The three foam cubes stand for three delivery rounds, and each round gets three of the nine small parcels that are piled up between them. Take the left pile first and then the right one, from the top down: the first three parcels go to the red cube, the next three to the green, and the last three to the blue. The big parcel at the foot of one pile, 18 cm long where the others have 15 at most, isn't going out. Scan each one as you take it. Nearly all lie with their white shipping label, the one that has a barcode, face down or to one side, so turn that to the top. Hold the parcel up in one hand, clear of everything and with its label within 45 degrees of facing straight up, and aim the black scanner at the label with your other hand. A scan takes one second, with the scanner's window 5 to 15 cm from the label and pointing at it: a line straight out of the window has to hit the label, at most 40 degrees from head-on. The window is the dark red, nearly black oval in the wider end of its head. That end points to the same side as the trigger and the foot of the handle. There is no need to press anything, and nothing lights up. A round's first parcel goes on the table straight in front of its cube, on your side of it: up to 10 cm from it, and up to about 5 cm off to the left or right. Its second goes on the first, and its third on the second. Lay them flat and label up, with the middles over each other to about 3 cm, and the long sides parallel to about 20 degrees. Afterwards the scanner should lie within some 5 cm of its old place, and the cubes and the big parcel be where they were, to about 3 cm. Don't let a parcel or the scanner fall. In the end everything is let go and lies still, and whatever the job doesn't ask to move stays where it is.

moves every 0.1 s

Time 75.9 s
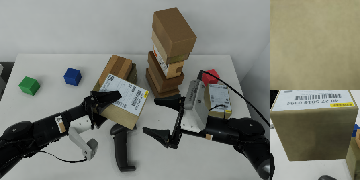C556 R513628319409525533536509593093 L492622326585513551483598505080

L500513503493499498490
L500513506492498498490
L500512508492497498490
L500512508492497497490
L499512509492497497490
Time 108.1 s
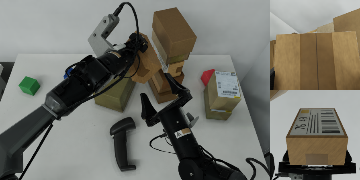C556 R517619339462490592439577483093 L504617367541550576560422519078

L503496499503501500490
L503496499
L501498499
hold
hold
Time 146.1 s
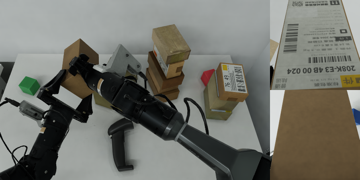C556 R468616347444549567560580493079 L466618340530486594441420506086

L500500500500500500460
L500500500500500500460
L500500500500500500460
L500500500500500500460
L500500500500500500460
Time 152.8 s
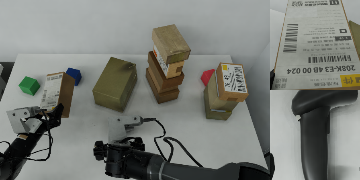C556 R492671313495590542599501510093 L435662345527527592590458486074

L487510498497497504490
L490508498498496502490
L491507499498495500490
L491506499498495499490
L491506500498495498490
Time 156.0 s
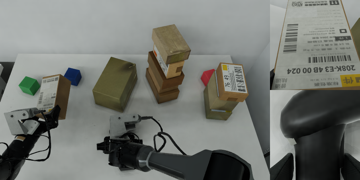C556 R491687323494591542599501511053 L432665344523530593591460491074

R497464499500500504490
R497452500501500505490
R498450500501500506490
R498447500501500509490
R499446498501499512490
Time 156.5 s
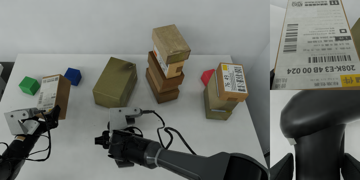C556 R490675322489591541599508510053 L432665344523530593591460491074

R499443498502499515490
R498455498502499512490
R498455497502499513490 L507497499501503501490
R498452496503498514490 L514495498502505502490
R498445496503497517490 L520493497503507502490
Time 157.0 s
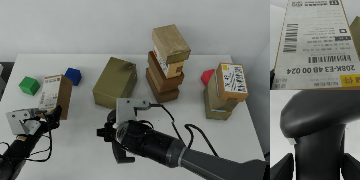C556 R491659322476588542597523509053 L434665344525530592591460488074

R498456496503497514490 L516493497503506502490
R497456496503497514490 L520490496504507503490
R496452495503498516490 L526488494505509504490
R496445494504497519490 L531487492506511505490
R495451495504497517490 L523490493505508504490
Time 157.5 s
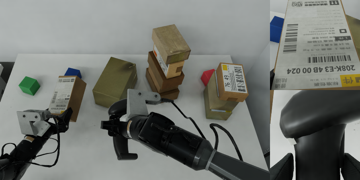C556 R492647320464583542593535509053 L443662342534527590590463477074

R494449494503497518490 L525490491505509504490
R492446493502498520490 L529488489506510504490
R491440492501498522490 L533486487507512504490
R487438491500498523490 L535486485508513504490
R483438491498498524490 L536485482508514504490
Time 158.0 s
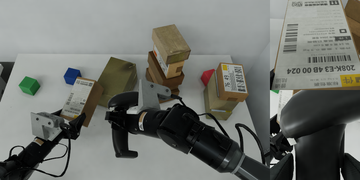C556 R493632318450576540585552507053 L456659338547524585587470460074

R482444493498497523490 L533486483508512503490
R477447495495497523490 L533485481508513503490
R472448495494498523490 L533485478508513503490
R471451496494498521490 L530485479508512502490
R468460498493499519490 L524488482507510502490
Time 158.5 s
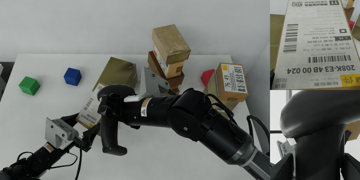C556 R486617316434568532572570501053 L471655329564519575577479440074

R467465499492500517490 L518491485506508502490
R466466498491502517490 L516491486505507501490
R465465497491502517490 L516491486505507501490
R460470499491504516490 L511493491504505501490
R458474500491506514490 L505495496503502500490
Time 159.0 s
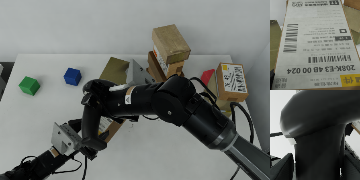C556 R476613318429565527564575486053 L478653324570517569571484432074

R460478500492506513490 L501496499
R468478500494505511490 L500496499
R473478500497504511490 L500496500
R476476499498504511490 L500495500
R478475498499503511490 L500495500
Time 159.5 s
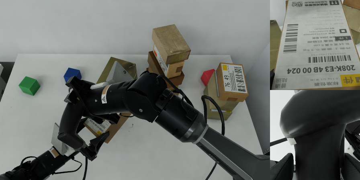C556 R466615320431567527561574472053 L478653324570517569571485431074

R480474497500502511490 L500496500
R482474496501501511490 L500497500
R482473496501501511490
R483472496501501511490
R483472496501501511490
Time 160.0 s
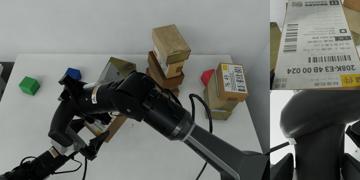C556 R463616321432568528560573467053 L478652324570516569571485431074

R487471495502500510490
R489471494503499510490
R491470493503498510490
R492469493504498510490
R492470493504498510490
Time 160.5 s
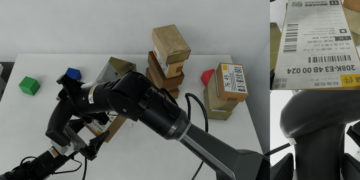C556 R461617321433568528559573465053 L478652324570516569571485431074

R492470493504498511490
R493472494503498510490
R495477495503499508490
R498483496502499505490
R499491498501499503490
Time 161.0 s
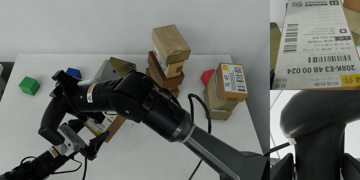C556 R459610320427562529554578468053 L478652324570516569571485431074

R500497500
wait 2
R501501502
R501501502
R501501502
R501501502
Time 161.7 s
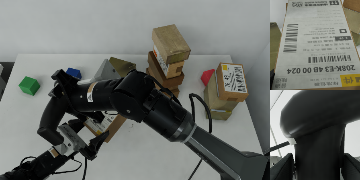C556 R459610319426561529553579469053 L478652324570516569571485431074

hold
hold
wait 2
R513504504503500495490 L488502506498496501490
R527507508506501491490 L476504513496492502490
R538512509508501487490 L465507517494488502490
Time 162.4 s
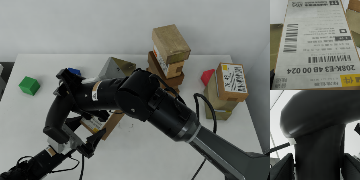C556 R463610321428563531556578471053 L474651326567516573574485435074

R543515509509500484490 L459510518493486503490
R541517508508500483490 L460510516493486503490
R532523505506499483490 L459510514493485503490
R525529503505499482490 L457510513493485503490
R521535501504499481490 L454511514493484504490
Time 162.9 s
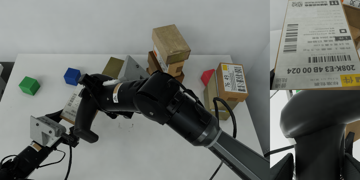C556 R476615323440571537569569479053 L457652333551522583586484452074

R515528501503499485490 L468510509494489503490
R509532500503499485490 L468509508494489504490
R505538498503498484490 L463507509495488505490
R504545498503498482490 L455507512494486506490
R503537500502499486490 L466506510495489504490
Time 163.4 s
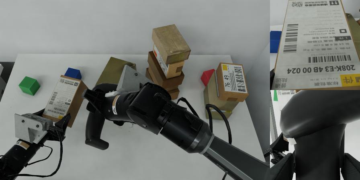C556 R480625322451578538580558484053 L443654336536528589593487467074

R500540500503499485490 L465506510495490506490
R499546499503498483490 L460506510495490508490
R498554498504497481490 L452506511494488509490
R499545498503498484490 L463506508495490507490
R502544498503497483490 L462509507494490506490
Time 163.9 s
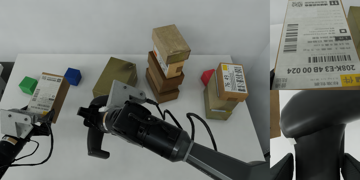C556 R478638320461583540588546490053 L430654338524533591597495477074

R504545498504497482490 L457512507493489506490
R506551498505496479490 L449515507491487507490
R507542499504497483490 L460514505492489505490
R511538501504497483490 L463516503492490503490
R514537502504497483490 L463518503492490502490
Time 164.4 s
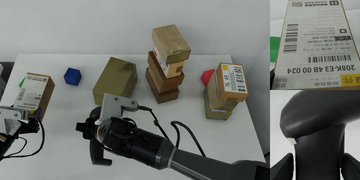C556 R477650318469586540594535497053 L419656340514539591599501485074

R518540503505496481490 L459519502492490501490
R519543503505496480490 L459518502492490501490
R526545506504496478490 L460521501492491501490
R532546509503496477490 L461523499492492500490
R538547512503496476490 L461526498492492501490
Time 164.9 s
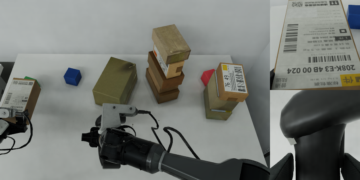C556 R482664319481589542598519505053 L404663340505547588600501493074

R535537512503498479490 L469521498493494501490
R537537511502498479490 L478525498495495500490
R539540510502498479490 L485530499497496498490
R536536508501498480490 L488527499498496498490
R530537507501500483490 L491527497498496498490
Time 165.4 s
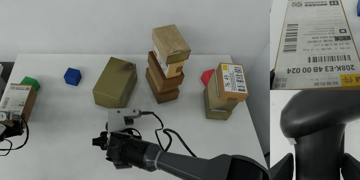C556 R489675321490590542599506509053 L400671341505549587600501494074

R524536505502501486490 L494528496497496498490
R522535504502502488490 L496527496497497499490
R522533503502502488490 L497525496497497499490
R522528502501502488490 L498521496498498499490
R522524502501501488490 L499518496498498499490
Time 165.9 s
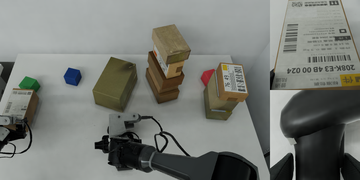C556 R489684322491590542599505509053 L399678341504549587600501495074

R523520501501501488490 L499514496498498499490
R523516501502502488490 L499511495497498499490
R524515502502502487528 L500509495497499499520
R524514501501502487528 L501509495497499499520
R524512499501501487523 L500509493497499498516
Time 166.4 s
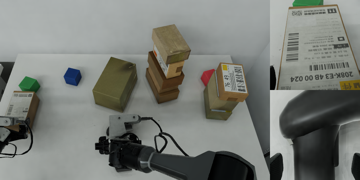C556 R489686322491590542599506510077 L399679341504547588600501495092

R524511497500502487505 L499511491495498498500
R524501492500502487500 L498509482494498498500
R524491487500501487500 L498506474493498498500
R524479482500501487500 L499499464493498498500
R525471480500501487500 L500495458493498498500
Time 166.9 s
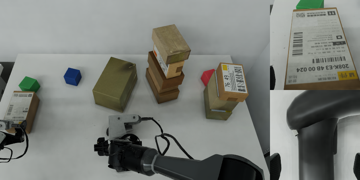C556 R489681319490590542599506510079 L398675337504546589600501496093

R525479484500502487500 L500501464493498498500
R529481499502500490500 L502505464492496498500
R533482514504498493500 L503505462492494499500
R533488516504498493500 L502506467492494498500
R535489520506496494515 L502509479494494496500
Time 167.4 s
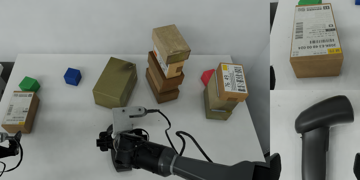C556 R492666320484588545598510515083 L399669324501548588600503497093

R535488522508495494515 L501511490495494493500
R536485526509494495508 L499510495497493492500
R536483527511494495500 L496508501496496494500
R537484527512493495500 L494506506496499497500
R536485526512493495500 L491504510495501500500
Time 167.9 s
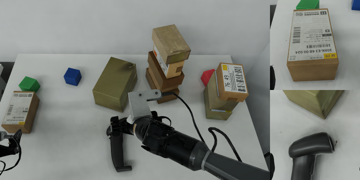C556 R501654330472579555595516526093 L400667325503547588600501496093

R535486526513493495500 L491508506495500500500
R534486525514494496500 L492513501494498498500
R528492520511495497500 L492516497494496497500
R527494521513495497500 L493515496494495497500
R527494524514495498500 L493514496494495497500
